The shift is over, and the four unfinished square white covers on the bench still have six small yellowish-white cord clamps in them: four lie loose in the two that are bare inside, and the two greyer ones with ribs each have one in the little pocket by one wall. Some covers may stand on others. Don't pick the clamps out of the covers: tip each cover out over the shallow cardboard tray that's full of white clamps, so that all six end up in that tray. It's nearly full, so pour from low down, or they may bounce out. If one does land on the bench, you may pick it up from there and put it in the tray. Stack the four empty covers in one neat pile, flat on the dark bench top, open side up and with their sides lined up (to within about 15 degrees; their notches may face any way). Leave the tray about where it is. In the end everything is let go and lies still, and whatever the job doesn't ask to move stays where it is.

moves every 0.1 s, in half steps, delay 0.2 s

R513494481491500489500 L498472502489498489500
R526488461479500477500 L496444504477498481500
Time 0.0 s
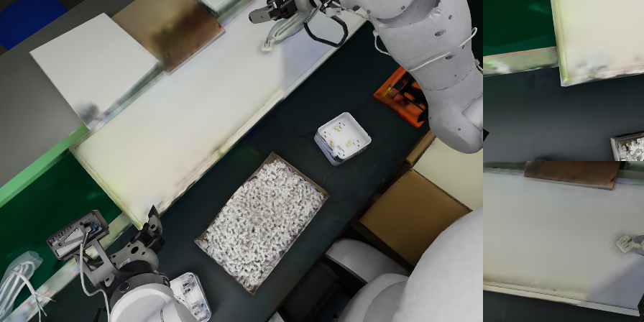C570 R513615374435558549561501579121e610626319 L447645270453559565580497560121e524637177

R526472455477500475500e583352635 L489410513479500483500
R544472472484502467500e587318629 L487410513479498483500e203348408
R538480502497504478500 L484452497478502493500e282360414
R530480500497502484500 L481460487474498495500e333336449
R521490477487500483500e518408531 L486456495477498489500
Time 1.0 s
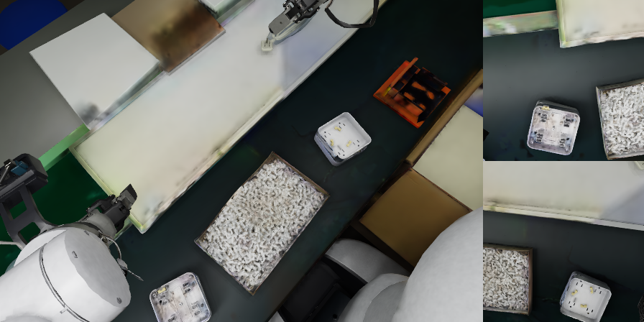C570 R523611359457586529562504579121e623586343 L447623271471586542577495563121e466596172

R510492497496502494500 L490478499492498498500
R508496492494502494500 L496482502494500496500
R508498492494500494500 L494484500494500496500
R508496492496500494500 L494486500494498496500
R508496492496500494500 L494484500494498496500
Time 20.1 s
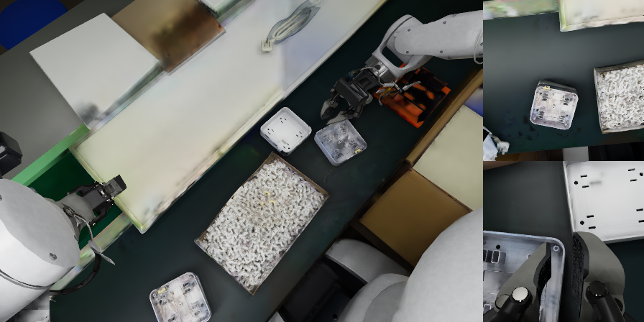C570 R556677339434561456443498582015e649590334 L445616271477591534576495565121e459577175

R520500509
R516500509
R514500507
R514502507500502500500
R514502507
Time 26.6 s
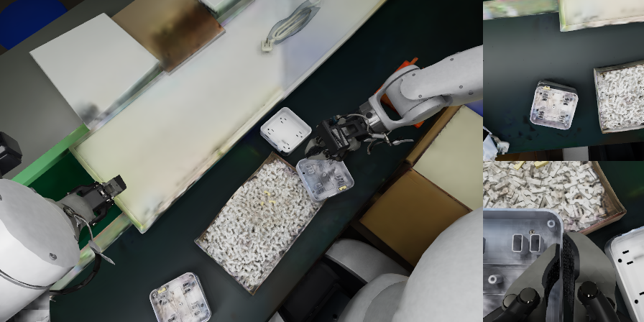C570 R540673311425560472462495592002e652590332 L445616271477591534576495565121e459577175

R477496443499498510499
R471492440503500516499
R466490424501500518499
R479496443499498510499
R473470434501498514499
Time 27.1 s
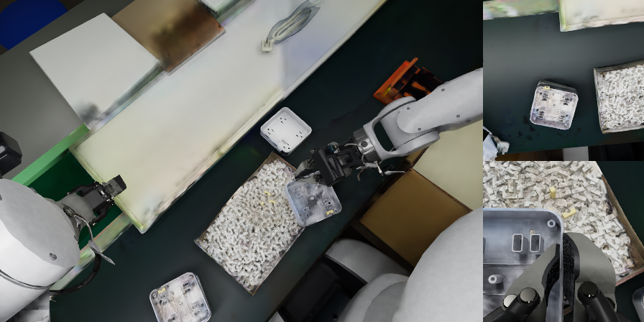C570 R532672297418551474464488592002e648597332 L445616271477591534576495565121e459577175

R460442424507502524499e489538485
R457432406505500526499e483546483
R461440414503500522499
R479464447543480524499
R495488476585464527499
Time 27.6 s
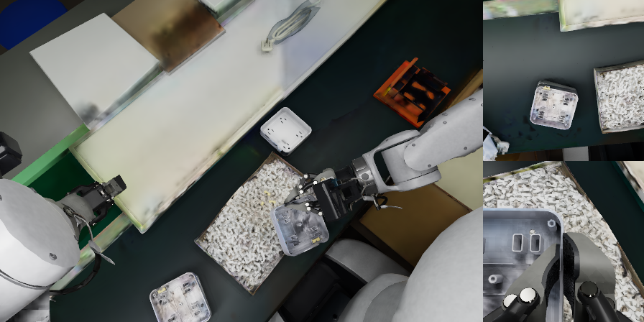C570 R523661280410537477467477592002e644605330 L445616271477591534576495565121e459577175

R500502498601462527499
R500500498601462527499
R500502498601462527499
R500500498599462527499
R500500498599462527499
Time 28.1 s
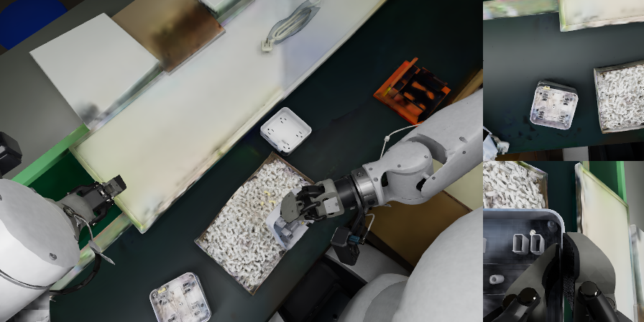C570 R521659277409533476460415534002e640605332 L445616271477591534576495565121e459577175

R500500498601462527499
R498498498560478533499e496506498
R498496498516492537499e499520490
R504508498506496534499
R504508496512496535499
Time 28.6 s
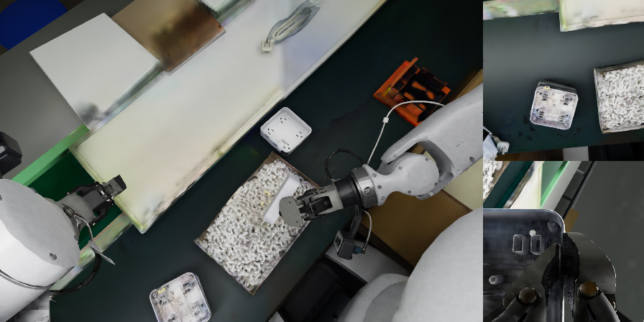C570 R520658277407524474488410458002e636604334 L445616271477591534576495565121e459577175

R504506494516496533499
R502504492518498531499
R500494492527496527499
R499486490537492526499e310436532
R499482488539492522499e355446510
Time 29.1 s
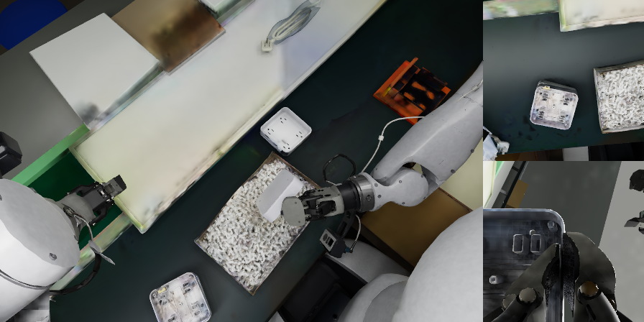C570 R521658278403499476514416448002e624605335 L445616271477591534576495565121e459577175

R499480486535494518499
R501488488518496509499
R502496492504496502499
R502498496
R502498496
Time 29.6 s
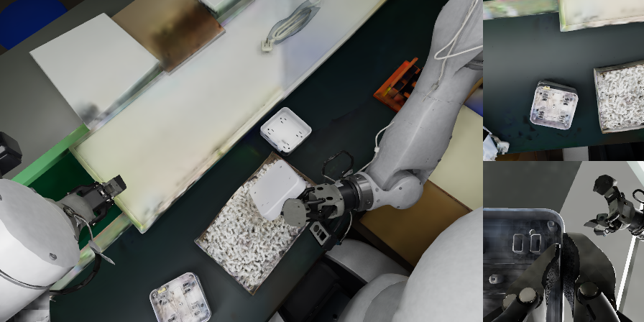C570 R520654278404491473526434429002e597596339 L445616271477591534576495565121e459577175

R502500496
R502500496
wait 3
R500500500460498490499
R500500500421494478499
R500502502409494475499
R500498504409494475499
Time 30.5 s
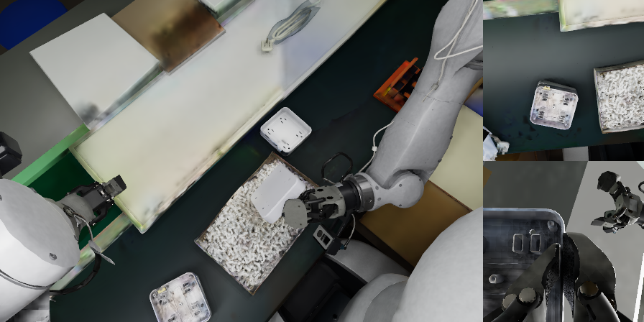C570 R520654277404491472524420445002e597596339 L445616271477591534576495565121e459577175

R500500502409494475499e510502503
R498500502409492475499e598534501
R498498504407494475499
R501494516391496472499e641550486
R508488546403510479499e627538483
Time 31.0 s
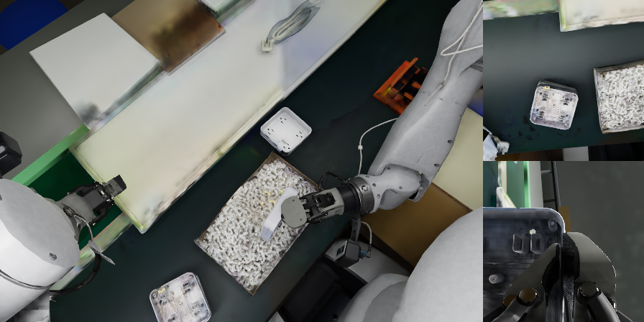C570 R520655274405492471503401517002e604599339 L445616271477591534576495565121e459577175

R514480575417524487499e617526480
R519484595434536490499e607516480
R521498593458536490499e583508480
R518508575470530490499
R516510569474528491499
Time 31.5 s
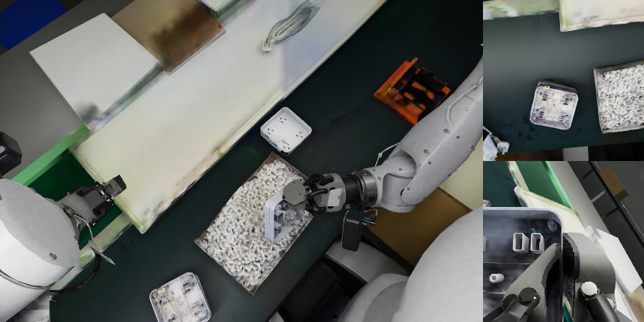C570 R522654285401493489498426567002e626605336 L445616271477591534576495565121e459577175

R514510567476528491499
R514508567476528491499e553504479
R514508567474526491499e555504477
R518514569472528491499
R516514567474528491499
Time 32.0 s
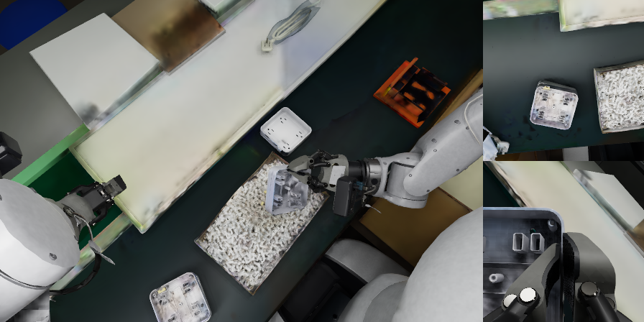C570 R525657302401503514510443582002e637605333 L445616271477591534576495565121e459577175

R515512565476528491499
R514512567476528493499e529498488
R515514565476526493499e529500486
R517518565474526491499
R517518565474526491499
